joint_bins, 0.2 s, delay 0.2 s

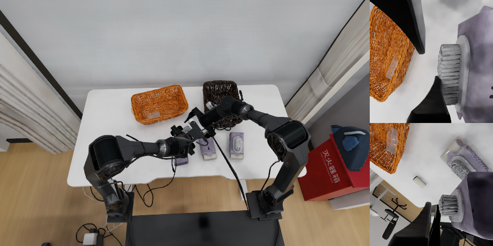R joints 26 104 -67 48 48 40, 288 -5 204, -3 62 -79, -68 -59 -44, 85. L joints -65 98 -53 53 42 -47, 256 37 180, 57 -6 -82, -69 -58 -43, 65. Camera -148 47 1014, 50 -2 -87, -1 -100 1

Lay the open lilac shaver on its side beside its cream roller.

123 121 127 123 137 132 218 135 124 133 117 126 128 63
